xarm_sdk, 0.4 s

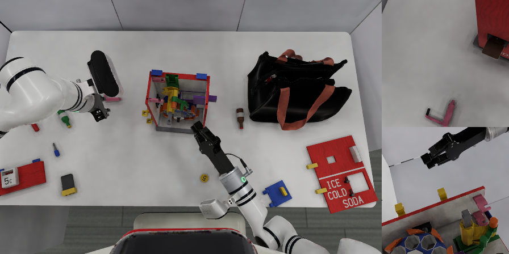R 329 -27 164, 82 56 12, 6 -29 96, 17. L 394 222 161, 24 -3 -97, -91 -36 -22, 26. Camera 147 -11 866, 25 0 -97, -1 -100 0
right.set_servo_cartesian([328.7, -27.4, 164.0, 83.0, -15.8, 125.9])
right.set_gripper_position(246)
left.set_servo_cartesian([394.3, 221.9, 161.3, -167.4, -6.6, -70.1])
left.set_gripper_position(369)

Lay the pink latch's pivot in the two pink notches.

right.set_servo_cartesian([328.7, -27.5, 163.8, 83.0, -15.8, 126.0])
right.set_gripper_position(233)
left.set_servo_cartesian([421.6, 258.5, 128.9, -163.6, -3.1, -79.5])
left.set_gripper_position(381)
